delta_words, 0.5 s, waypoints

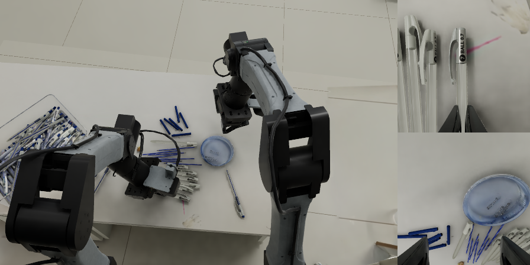R 65 742 426, -22 97 -6, 20 -1 -98, 60. L -94 821 259, 50 85 -17, -30 -1 -96, 7. Camera 839, 0 89 46, 100 0 0

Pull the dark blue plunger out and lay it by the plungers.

R right 6 up 3 near 1 tipaway 0 open 1 L right 2 down 3 tipaway 0 open 12
